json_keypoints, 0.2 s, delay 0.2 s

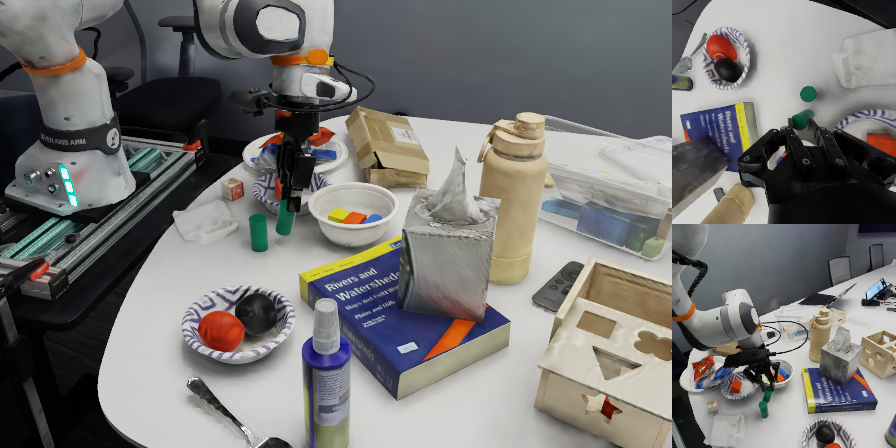R 367 7 81, 0 -35 -94, -60 75 -28, 33. Camera 689 -820 577, -24 82 -52, 96 28 0
{"arm": {"points": [367.3, 49.2, 193.4, 383.0, -12.6, 88.3, 351.2, 27.2, 73.5]}}

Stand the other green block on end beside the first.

{"arm": {"points": [354.0, 66.1, 179.3, 362.5, -2.6, 80.8, 356.0, 13.5, 71.0]}}
